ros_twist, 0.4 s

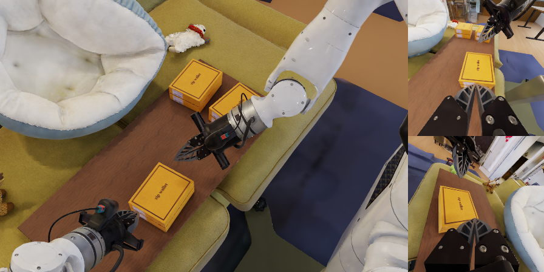R 452 -12 125, 53 68 -51, 81 -24 53, 0. L 447 169 120, 6 -75 -66, -99 -15 8, 0. Camera 114 362 974, 32 -45 -83, -81 -59 0

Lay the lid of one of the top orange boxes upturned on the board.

right_twist: {linear: {x: 0.000, y: 0.000, z: -0.018}, angular: {x: 0.02, y: -0.06, z: 0.04}}
right_gripper: {position: 0.000}
left_twist: {linear: {x: -0.002, y: -0.017, z: -0.001}, angular: {x: -0.06, y: 0.01, z: 0.04}}
left_gripper: {position: 0.000}
